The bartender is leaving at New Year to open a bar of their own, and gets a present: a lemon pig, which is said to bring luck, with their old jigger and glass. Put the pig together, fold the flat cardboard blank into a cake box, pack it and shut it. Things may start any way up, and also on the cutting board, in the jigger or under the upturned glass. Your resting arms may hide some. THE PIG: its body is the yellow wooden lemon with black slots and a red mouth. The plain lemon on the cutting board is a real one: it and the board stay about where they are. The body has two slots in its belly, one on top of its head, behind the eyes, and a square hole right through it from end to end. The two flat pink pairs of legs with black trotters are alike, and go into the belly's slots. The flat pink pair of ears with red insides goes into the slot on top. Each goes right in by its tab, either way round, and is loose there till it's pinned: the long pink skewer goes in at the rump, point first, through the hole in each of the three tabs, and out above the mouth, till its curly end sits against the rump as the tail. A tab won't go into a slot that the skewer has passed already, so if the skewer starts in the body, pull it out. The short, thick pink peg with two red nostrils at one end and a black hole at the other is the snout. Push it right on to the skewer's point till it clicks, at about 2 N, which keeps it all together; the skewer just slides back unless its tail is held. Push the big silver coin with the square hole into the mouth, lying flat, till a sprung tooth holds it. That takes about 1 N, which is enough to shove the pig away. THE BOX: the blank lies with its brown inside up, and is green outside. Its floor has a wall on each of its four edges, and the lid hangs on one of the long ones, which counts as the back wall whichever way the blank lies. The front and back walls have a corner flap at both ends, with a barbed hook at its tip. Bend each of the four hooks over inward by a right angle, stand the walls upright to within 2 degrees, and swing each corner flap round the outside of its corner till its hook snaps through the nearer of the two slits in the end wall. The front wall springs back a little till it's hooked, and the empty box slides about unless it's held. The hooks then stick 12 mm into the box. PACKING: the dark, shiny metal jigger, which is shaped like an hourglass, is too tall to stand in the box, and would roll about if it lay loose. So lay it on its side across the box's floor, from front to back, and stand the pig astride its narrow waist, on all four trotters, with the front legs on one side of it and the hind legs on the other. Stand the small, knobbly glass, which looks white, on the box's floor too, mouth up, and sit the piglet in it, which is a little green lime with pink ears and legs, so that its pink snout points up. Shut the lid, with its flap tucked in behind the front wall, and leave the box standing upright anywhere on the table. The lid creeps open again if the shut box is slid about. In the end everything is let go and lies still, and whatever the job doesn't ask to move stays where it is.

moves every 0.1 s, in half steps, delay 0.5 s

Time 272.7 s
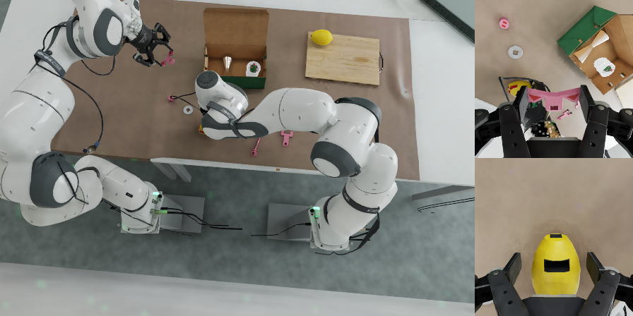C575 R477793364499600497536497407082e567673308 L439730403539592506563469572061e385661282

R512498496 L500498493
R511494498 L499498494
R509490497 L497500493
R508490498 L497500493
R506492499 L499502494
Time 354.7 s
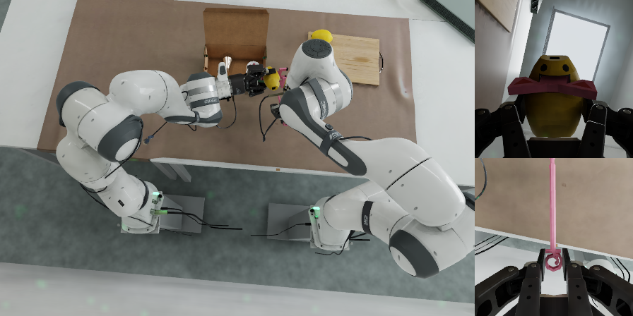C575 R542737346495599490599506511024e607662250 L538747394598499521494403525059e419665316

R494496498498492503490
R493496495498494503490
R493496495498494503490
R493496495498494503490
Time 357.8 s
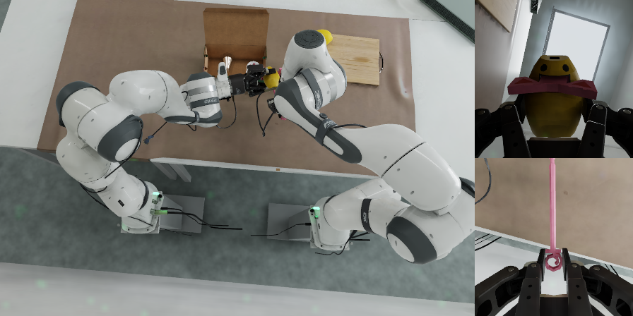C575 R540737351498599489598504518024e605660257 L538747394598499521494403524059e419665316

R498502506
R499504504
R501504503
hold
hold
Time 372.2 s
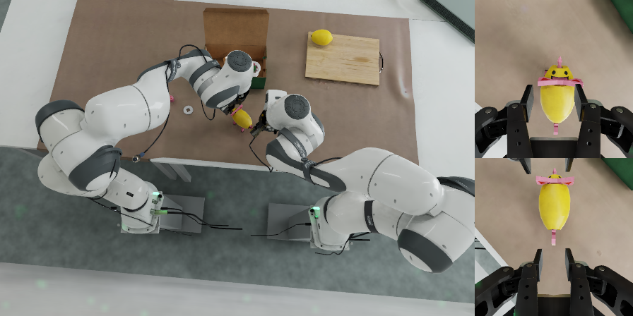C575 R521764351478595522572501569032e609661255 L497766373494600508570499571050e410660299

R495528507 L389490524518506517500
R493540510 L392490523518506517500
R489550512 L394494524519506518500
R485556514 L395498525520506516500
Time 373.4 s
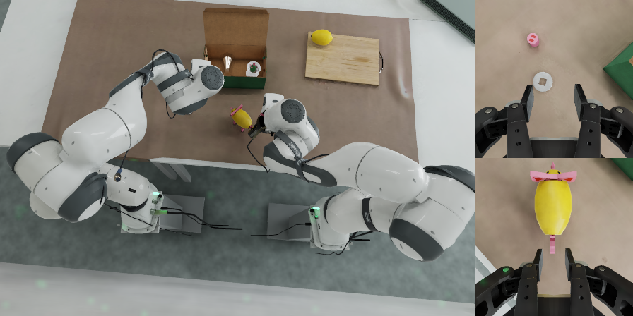C575 R519773353478595523573501568032e604659262 L453765386467588533572501570050e403660282

R493518507 L466586508515504513500
R494512505 L473588508511502512500
R494508505 L484574506507502507500
R495506507 L498550503
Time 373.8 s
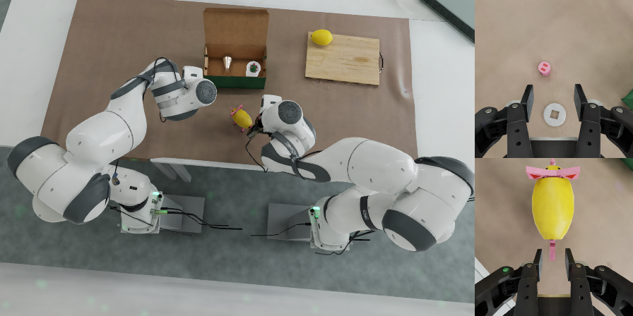C575 R518778355477595523573501568032e601658266 L441772390458580543572500570050e405660281

R495506507 L505528503
R494504505 L508510506
R494502505 L510500507
R495500504 L510498507
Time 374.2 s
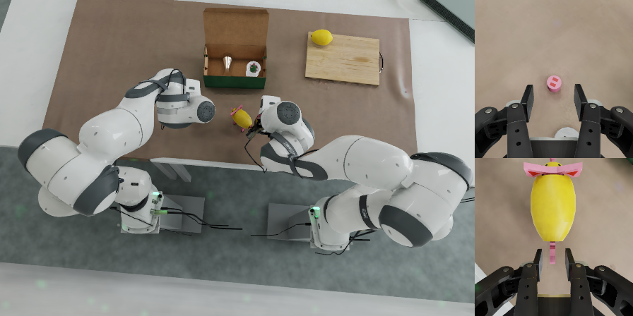C575 R518780355478595523573501568032e599658268 L434782391452571551572499569050e409660285

R498498503 L510498507
L508498506
L507500505
L495512511
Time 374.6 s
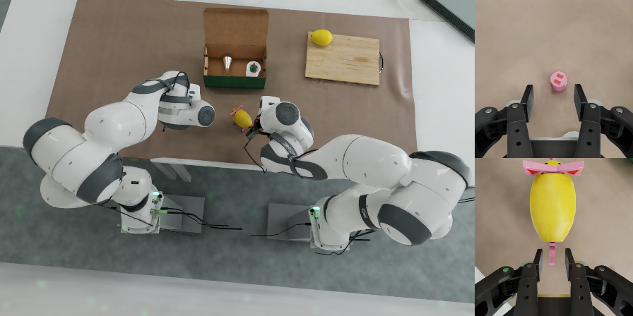C575 R518781355478595523573500568032e599658269 L433787391451571551572500569050e410660291

L487522515
L485528514
L487534513496498499494
L489532512496498499494
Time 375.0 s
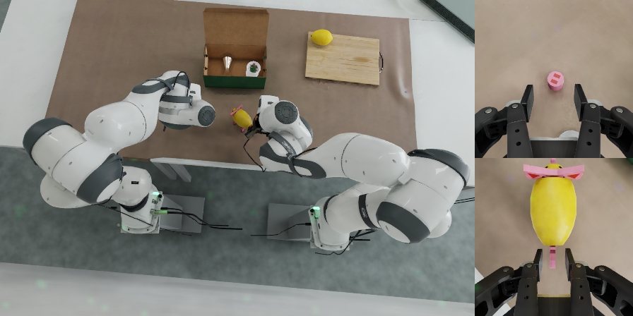C575 R517781356478595523573500568032e598658270 L434787392452571552573499569050e410660291

L492528512496498499495
L495524511
L493520510
L493520510
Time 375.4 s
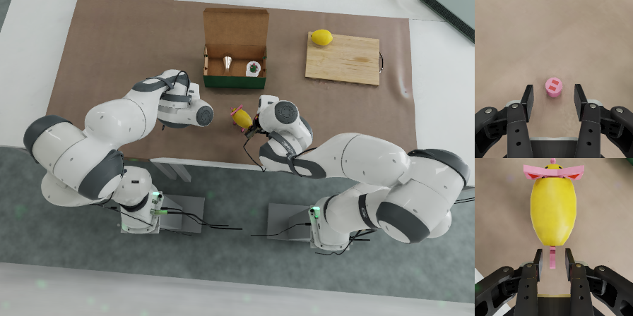C575 R517781356478595523573500568032e598658270 L432788394452570553573499568050e411660293

L490520510
L493516507
L495514504
L496510502
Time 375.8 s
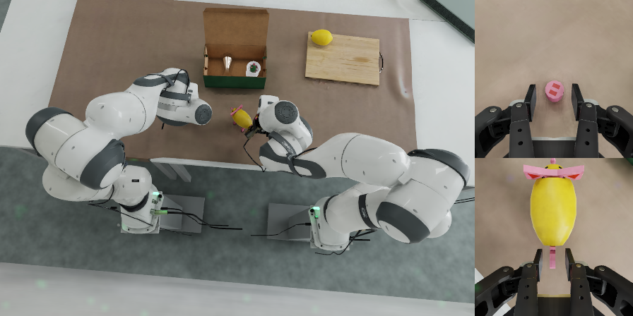C575 R517781356478595523573500568032e598658270 L430792395452570552573499568044e411660299

L497506501
L497506501
L497504501
L497504501
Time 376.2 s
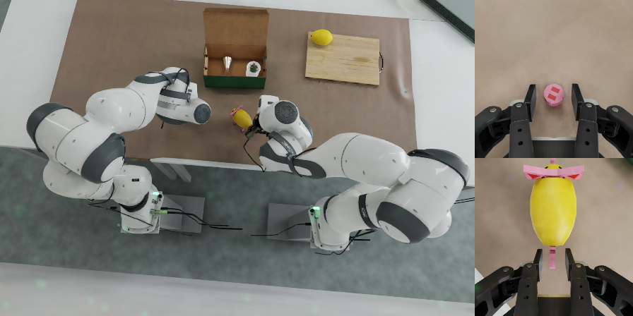C575 R517781356478595523573500568032e598658270 L429793397452570552573499568044e410660301

L497504501
hold
hold
hold
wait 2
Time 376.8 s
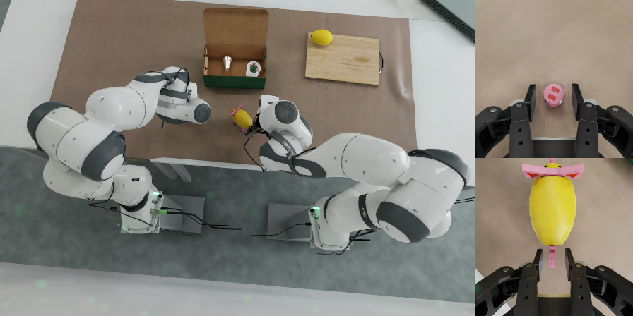C575 R517781356479595522573500568032e598658270 L429794397452571552573500569044e410660303

hold
hold
hold
hold
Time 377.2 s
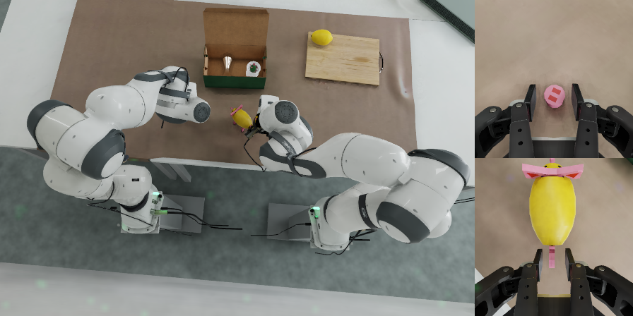C575 R517781356478595522573500568032e598658270 L429795397452571551572500569044e410660303

hold
hold
hold
hold
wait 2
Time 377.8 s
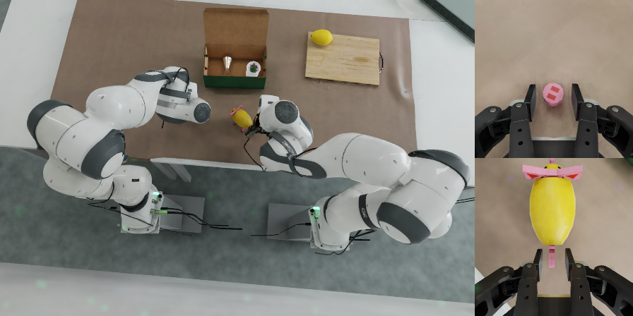C575 R517780356478595523573500568032e598658270 L429795397452571551573500569044e410660303

L500498500500500500460
L500498500500500500460
L500498500500500500460
L500498500500500500473
L500498500500500500478
L500498500500500500478
L500498500500500500478
hold
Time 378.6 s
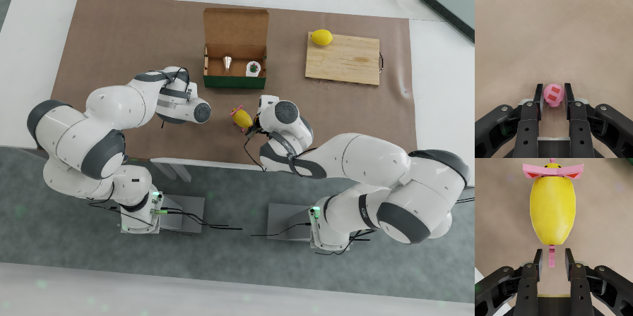C575 R517781356479595522573500568032e598658270 L429795397452571551573500569025e410660303

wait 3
R499500497 L513478485
R502502494502504501500 L529456469
R502502494 L546456468490500490490
R501500496 L556456475480502479490
L556466485473502472490
R496498499 L556478492468502466490
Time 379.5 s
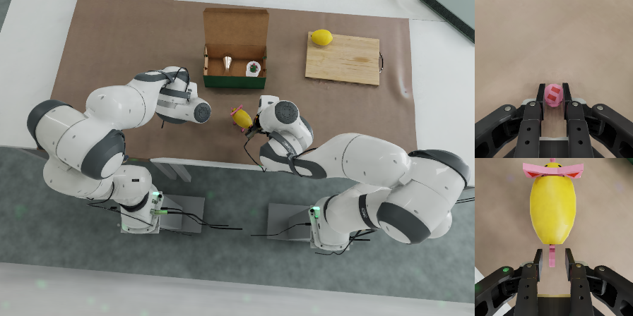C575 R517781356479595522573500568032e598658270 L429794397452571551572500569022e410660303

R494500498502504501468 L557486495464502464490
R494500498502504501468 L561492496463502462490
R494500498502504501470 L565494496463502462490
R496500499502502501486 L568494496463502462490
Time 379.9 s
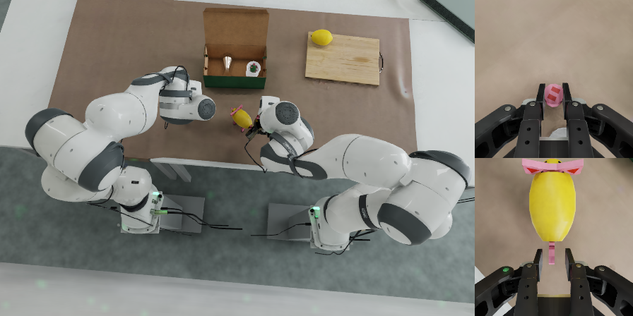C575 R518781355479595522573500568032e599658269 L437790392455577545572501569022e410660297

R499500502502502501493 L571498495463502462490
R501500503502500501493 L571502495460500463490
R502500504500500500493 L570506497459500465490
R503500502 L570506500457500463490
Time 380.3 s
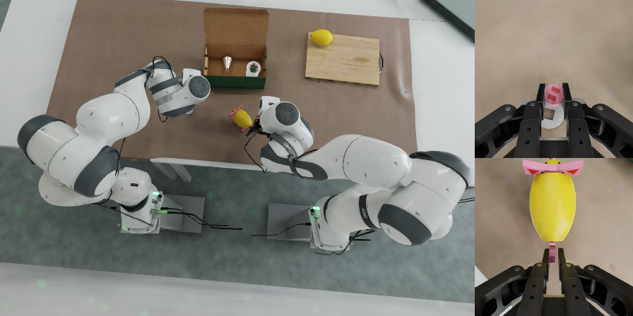C575 R518781355479595523574500568011e599658269 L445787391471591530573501569022e408659294

L572506501457500463490
L573506504457500463490
L573504504457500463490
L574502505457500463490
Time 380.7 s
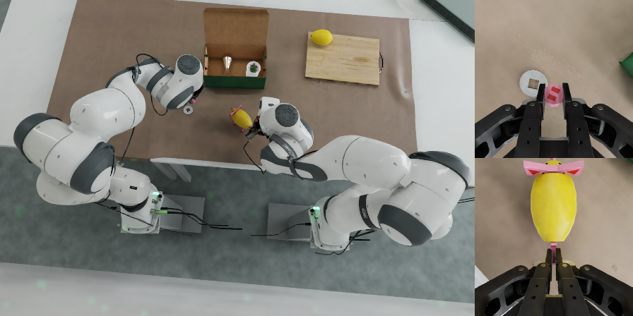C575 R517781354478595524574500567007e599658269 L455785389490599513574499568022e406659296

L573502506457500463490
L574502509457500463490
L574502509457500463490
L573502511458498462490
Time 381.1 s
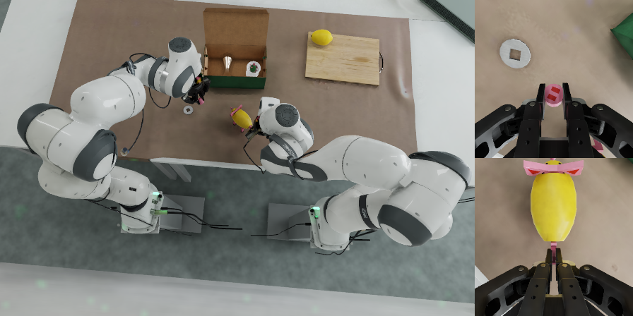C575 R517781355478595524574500567007e599658269 L464784387509599492574499567022e406660303

L569502513460498463490
L558502515464498468490
L546502517469498471490
L539504514476496479490
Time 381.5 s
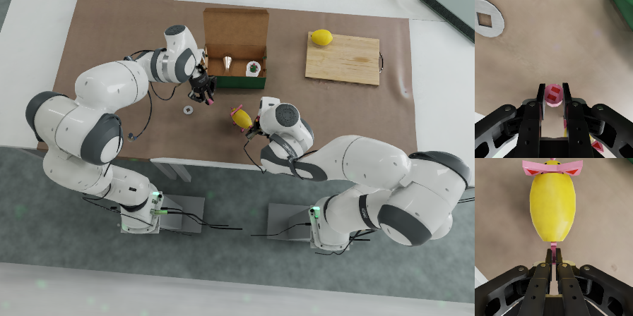C575 R517781355478595524574500567007e599658269 L475782385526593472575499567022e408662312

L529504510484496484490
L523504506490496490490
L521502502491496492490
L522500500493496493490
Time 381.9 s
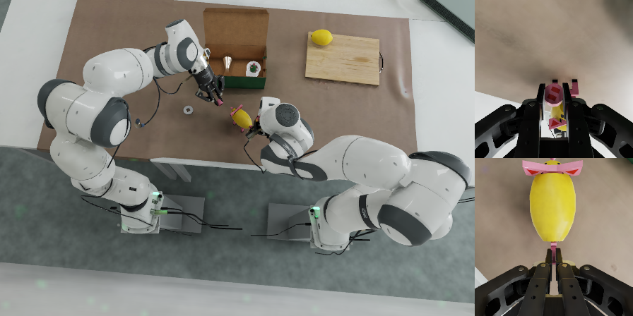C575 R517781355478595524574500567007e599658269 L484781384539580455575500566022e410665322

L523502499493496493490
L522504500493496493490
L518506502495496494490
L513508506495496494490
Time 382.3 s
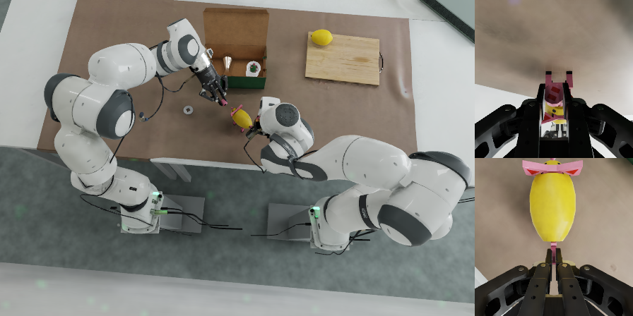C575 R518781355478595524574500567007e599658269 L488781384544575450575500566022e412667327

L510508507496496495490
L509508508496496495490
L509508508496496495490
L509508508496496495490
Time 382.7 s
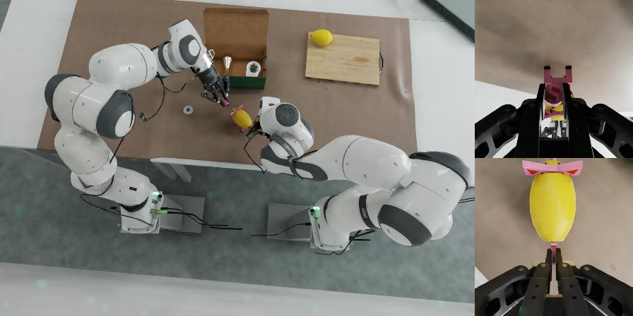C575 R518781355478595524574500567007e599658269 L490780382545573449575500566022e412667327

L506508509498496496490
L503506509
L500502510
L500500510
L501500506
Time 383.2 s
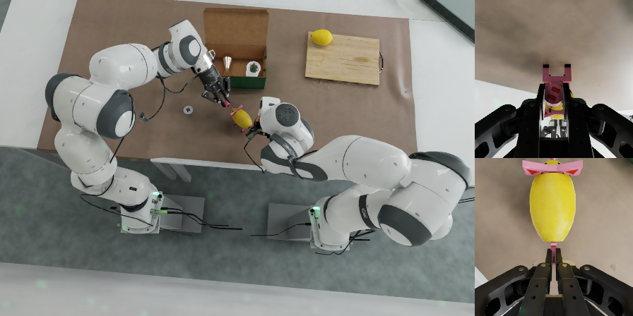C575 R518781355478595524574500567007e599658269 L491780382546572448575500566022e412667327

hold
hold
hold
hold
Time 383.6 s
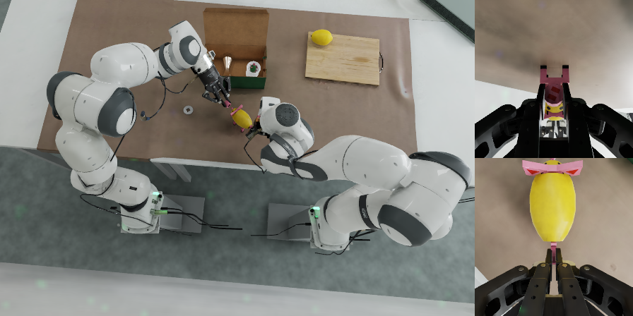C575 R518781355478595524574500567007e599658269 L492781383548571448574499567022e412668329

hold
hold
L499500494
L500500493
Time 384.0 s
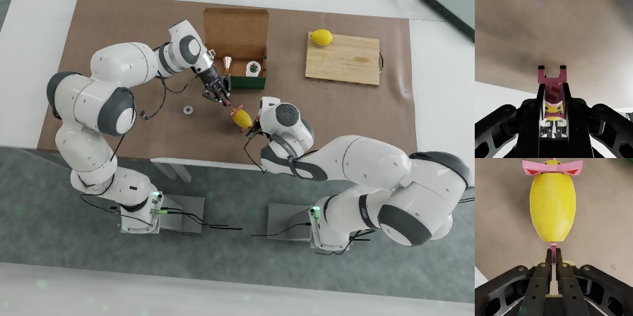C575 R518781355478595523574500567007e599658269 L492781383548571448574499567022e412668329

L502502489501498503490
L502502487
L503502485
L502502482
L502502482
L502502482
L502502482
L502502482
L504500481
L504500481
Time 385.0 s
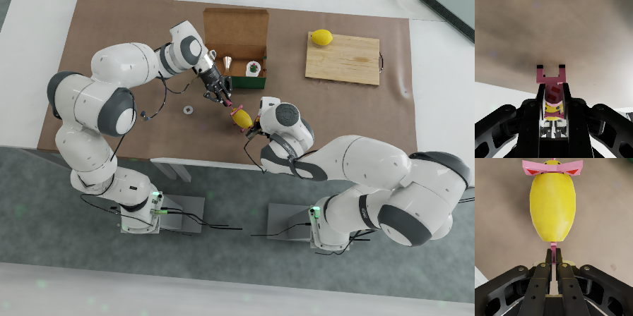C575 R518781355478595523574500567007e599658269 L493781383548571449574498567022e412668329

L501500481
L499500484499496504490
L497500486499496504490
L497500486499496504490
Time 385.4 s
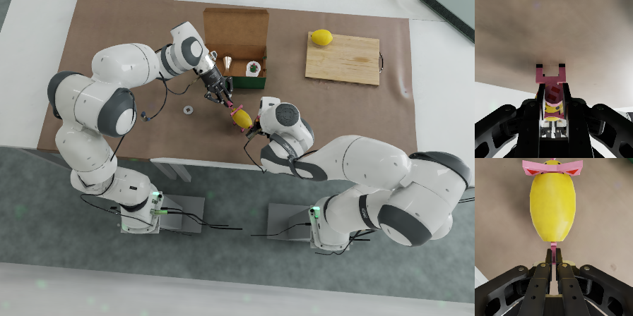C575 R518781355478595523574500567007e599658269 L494782382548571449574498567022e412668329

L496500488499496504490
L496498488
L496496488
L495496489
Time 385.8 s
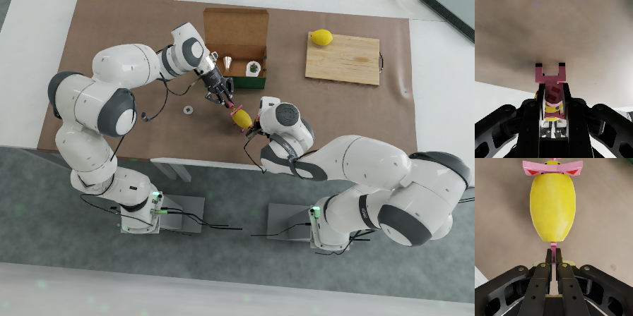C575 R518781355478595523574500567007e599658269 L495782381548571448574498567022e412668329

L496498495
L494498501
L496498502
L496500502
hold
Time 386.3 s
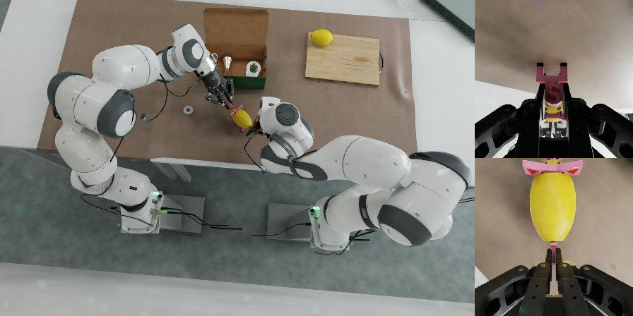C575 R518781355478595523574500567007e599658269 L495782380548571449573500568022e412668328

hold
hold
hold
L505500496
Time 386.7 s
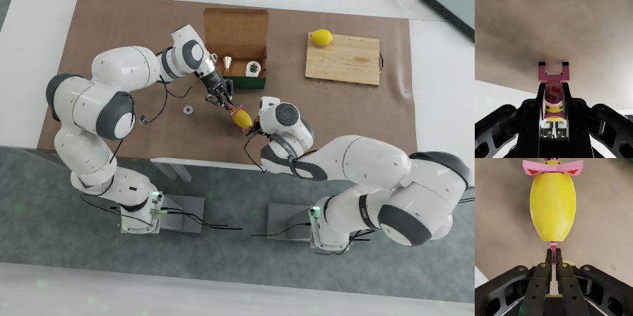C575 R518781355478595523574500567007e599658269 L494782379548572449573500569022e412667327

L510500492
L510500492
L512500489
L515500486
L516500484
L518500481
L516500484
L513500487
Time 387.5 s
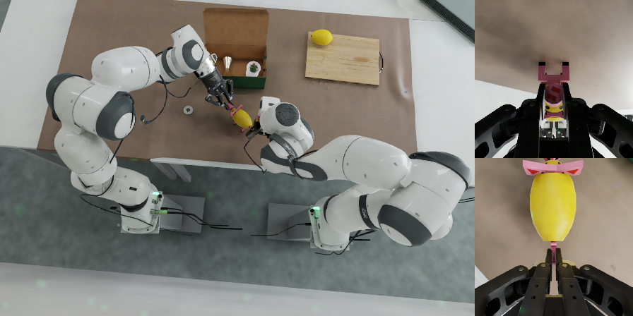C575 R518781355478595523574500567007e599658269 L494782379548572449573500569022e412667327

L510500490
L507502493
L507502493
L507502493
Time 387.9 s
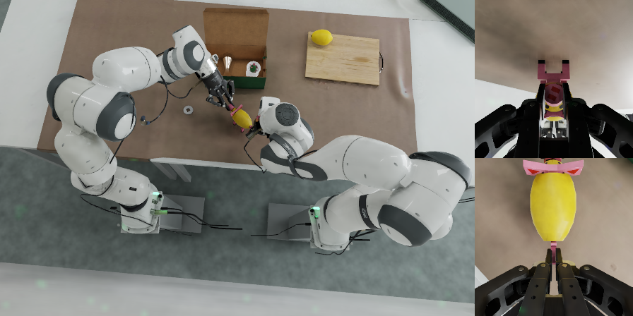C575 R518781355478595523574500567007e599658269 L496782378548571449573500568022e413667326

L507502493
L507500493
L507500493
L507500493
L507500493
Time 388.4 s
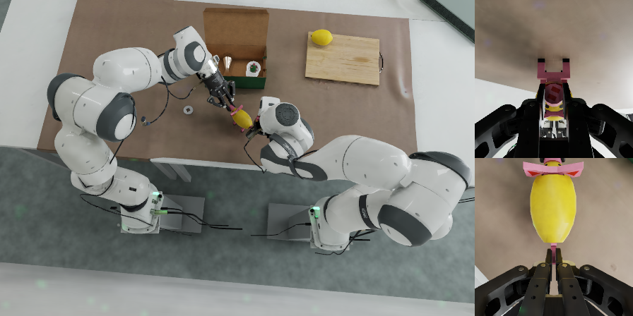C575 R518781355478595523574500567007e599658269 L496782378548571449573500568022e413667326

L507500493
L507500493
L508500491
L511500488
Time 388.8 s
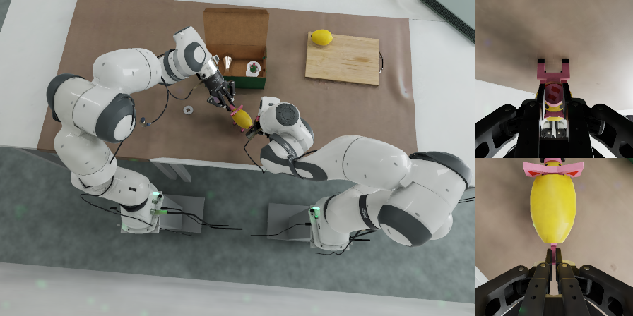C575 R518781355478595523574500567007e599658269 L496782378548572450573499569022e413667326

L511500488
L510500490
L510500490
L510500490
L510500490
L510500490
L510500490
L510500490
L510500490
L510500490
L510500490
L510500490
L510500490
L505500493
L501500498
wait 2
L501500498498502499514
L501500498498502499514
L501500498498502499514
L500500500498502499508
R501504496 L493500510
L492500512
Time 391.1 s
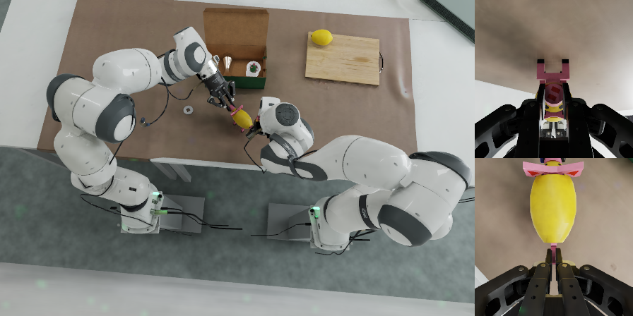C575 R518781355478595523574500567007e599658269 L496782378548572450573499569022e413666325

R499502497 L492500512
L492500512
L496500509
L499500509
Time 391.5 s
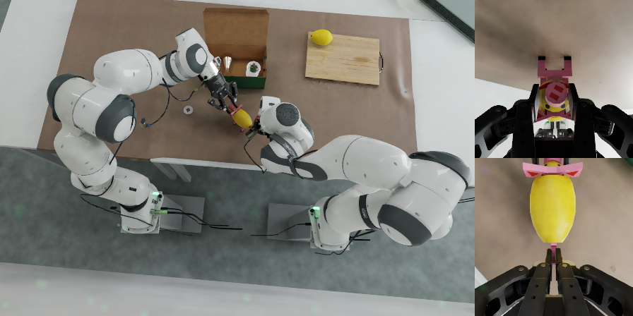C575 R517780355478595524574500567007e599658269 L498782376548572449573500568036e413666325

L501500506
L489476519
L476452532
L447464532512502511500
L421488526524502521500
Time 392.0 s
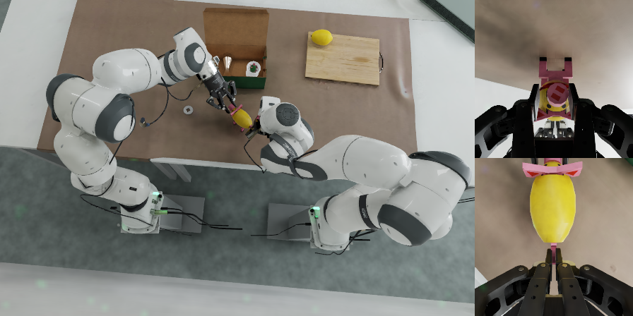C575 R517781355478595524574500567007e599658269 L496782377548571449573500569036e413666326

L430500510521500522500
L423510499526498525508
L412520494532498531508
L424518491528498526507
